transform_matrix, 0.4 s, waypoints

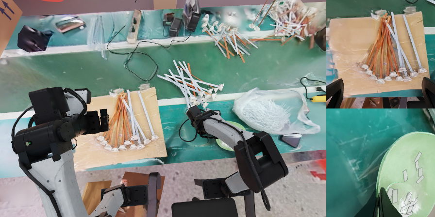R 247 -234 26, 5 -58 -81, -27 -79 55, 3. L 269 272 307, 48 0 -88, 1 -100 1, 98. Camera 72 43 829, 38 -2 -93, -8 -100 -1
right matrix: 0.961 -0.272 0.046 0.247 -0.196 -0.789 -0.582 -0.234 0.195 0.551 -0.812 0.026; gripper: 0.003
left matrix: 0.880 0.013 0.476 0.269 0.017 -1.000 -0.005 0.272 0.475 0.012 -0.880 0.307; gripper: 0.098

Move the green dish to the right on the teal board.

right matrix: 0.958 -0.281 0.051 0.248 -0.198 -0.782 -0.590 -0.233 0.206 0.556 -0.805 0.028; gripper: 0.026
left matrix: 0.879 0.013 0.476 0.269 0.017 -1.000 -0.005 0.272 0.476 0.013 -0.879 0.307
